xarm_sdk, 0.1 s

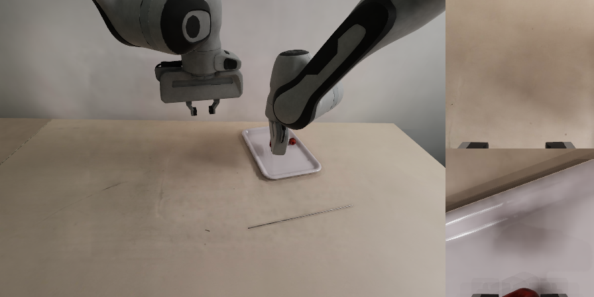R 541 -186 39, 0 -1 -100, 99 -13 1, 25. L 498 37 187, -1 1 -100, 22 -98 -1, 34. Camera 12 0 463, 77 -3 -64, -2 -100 2
right.set_servo_cartesian([541.3, -186.1, 39.5, 179.7, 0.4, 82.6])
right.set_gripper_position(269)
left.set_servo_cartesian([498.1, 36.6, 187.3, -179.3, 0.2, 12.5])
left.set_gripper_position(372)

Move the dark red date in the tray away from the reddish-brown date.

right.set_servo_cartesian([547.7, -167.3, 38.0, 179.7, 0.4, 82.6])
right.set_gripper_position(290)
left.set_servo_cartesian([498.2, 36.5, 187.2, -179.3, 0.2, 12.5])
left.set_gripper_position(366)
